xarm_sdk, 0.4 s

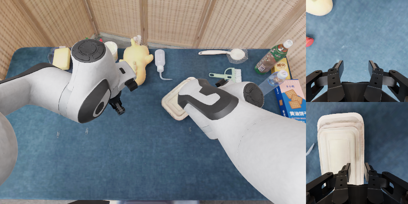R 519 -182 81, 22 25 -94, -62 -71 -33, 28. L 456 130 171, 0 1 -100, -75 -66 -1, 49. Camera 230 -29 833, 35 3 -93, 12 -99 1
right.set_servo_cartesian([519.1, -182.0, 80.6, -160.6, -0.1, -41.5])
right.set_gripper_position(279)
left.set_servo_cartesian([455.8, 129.6, 171.1, -179.7, 0.2, -49.0])
left.set_gripper_position(490)

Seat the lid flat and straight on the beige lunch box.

right.set_servo_cartesian([519.2, -180.7, 65.6, -162.0, 0.5, -41.4])
right.set_gripper_position(302)
left.set_servo_cartesian([455.9, 129.7, 171.1, -179.7, 0.2, -49.0])
left.set_gripper_position(491)
